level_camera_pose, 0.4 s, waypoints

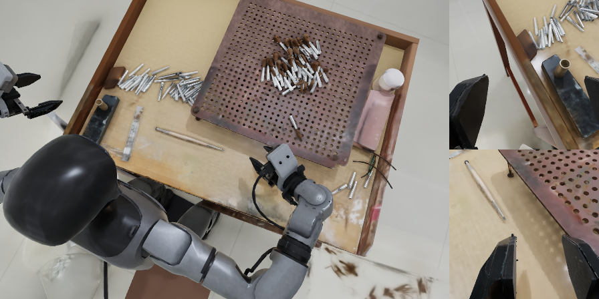R 92 664 139, -56 52 65, 77 4 64, 37. L -396 610 278, 60 57 56, 69 -1 -72, 80. Camera 749, 1 97 22, 100 -1 0
R523666285444552565577504564037 L401653319560557556569499428080

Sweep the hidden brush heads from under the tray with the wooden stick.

R499678288428550548556502583038
